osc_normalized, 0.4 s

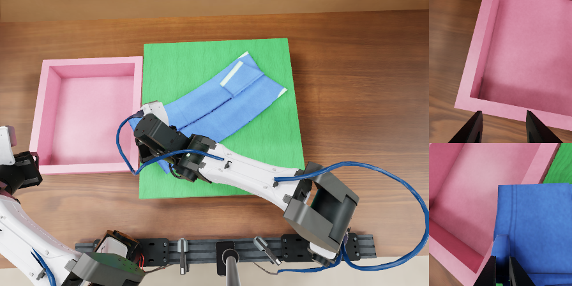R 274 198 145, 42 61 -68, 45 -79 -42, 12. L 212 443 211, 62 12 -77, 19 -98 0, 32. Camera 18 18 885, 31 0 -95, -3 -100 -1

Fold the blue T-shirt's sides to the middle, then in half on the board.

[0.130, -0.230, 0.369, 0.233, 0.150, 0.102, 1.00, 0.000, 0.000, 0.000, 0.000, 0.000, 0.000, 0.30]
